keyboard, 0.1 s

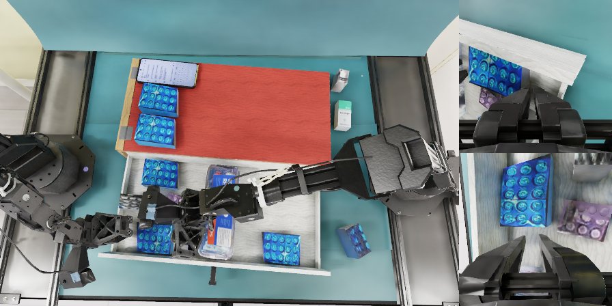R -120 750 11, -42 88 -24, 5 28 96, 13. L -251 765 9, 45 89 -9, -89 44 -13, 0. Camera 806, 1 96 28, 100 -1 0

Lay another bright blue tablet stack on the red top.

R> a1 f2 L> f3 s1
